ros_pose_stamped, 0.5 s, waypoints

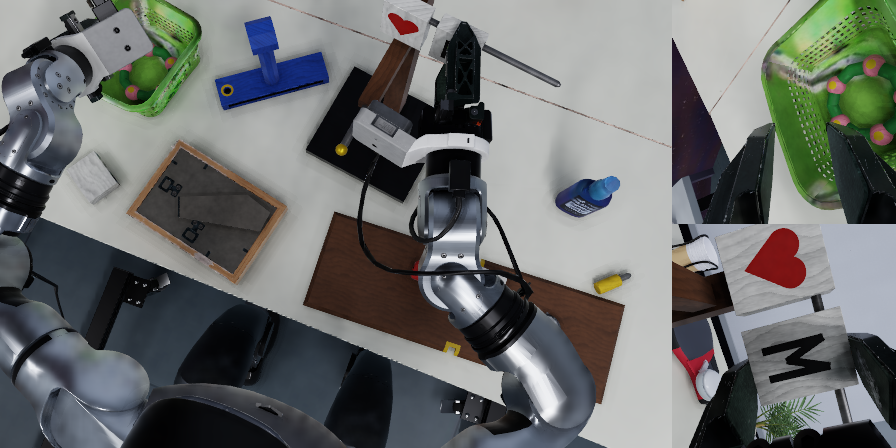R 426 -40 287, 95 31 1, -1 0 100, 56. L 368 352 130, 68 17 -71, -47 -64 -60, 29. Camera 133 -37 833, 18 7 -98, 37 -93 0
right_pose: {position: {x: 0.4265, y: -0.0402, z: 0.2872}, orientation: {x: 0.412, y: 0.571, z: 0.574, w: 0.419}}
right_gripper: {position: 0.0558}
left_pose: {position: {x: 0.3680, y: 0.3521, z: 0.1299}, orientation: {x: -0.855, y: 0.355, z: -0.302, w: 0.227}}
left_gripper: {position: 0.0288}

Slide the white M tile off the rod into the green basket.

right_pose: {position: {x: 0.4178, y: -0.1131, z: 0.2878}, orientation: {x: 0.411, y: 0.572, z: 0.573, w: 0.418}}
right_gripper: {position: 0.0469}
left_pose: {position: {x: 0.3317, y: 0.2814, z: 0.1423}, orientation: {x: -0.885, y: 0.359, z: -0.293, w: -0.040}}
left_gripper: {position: 0.0681}
